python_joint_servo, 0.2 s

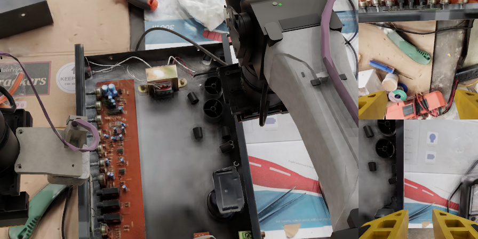R joints 9 109 97 -69 8 1, 392 -117 156, 18 -11 -98, 12 -98 13, 23. L joints 6 96 87 -82 0 94, 292 196 178, -2 0 -100, -100 -5 2, 66. Camera 62 10 802, 44 -2 -90, -5 -100 0
right.servo_j([0.163, 1.900, 1.696, -1.212, 0.138, 0.026])
right.gripper.move(0.023)
left.servo_j([0.112, 1.670, 1.523, -1.439, -0.006, 1.638])
left.gripper.move(0.066)

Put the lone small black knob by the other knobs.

right.servo_j([0.165, 1.875, 1.701, -1.231, 0.119, 0.014])
right.gripper.move(0.022)
left.gripper.move(0.067)
